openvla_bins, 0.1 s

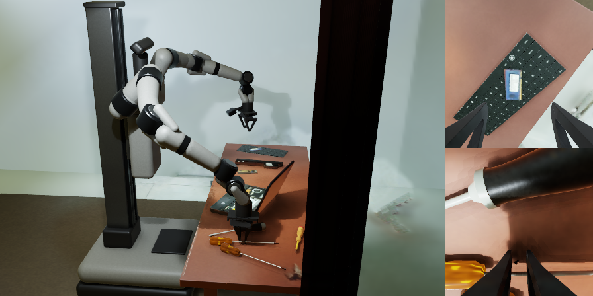R 68 306 1525, -2 97 25, 99 5 -11, 14. L 127 -103 2322, 0 94 34, -32 -32 89, 61. Camera 823, 0 -94 -34

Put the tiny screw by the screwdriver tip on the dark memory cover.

129 127 127 128 128 128 43 128 128 128 128 128 128 173
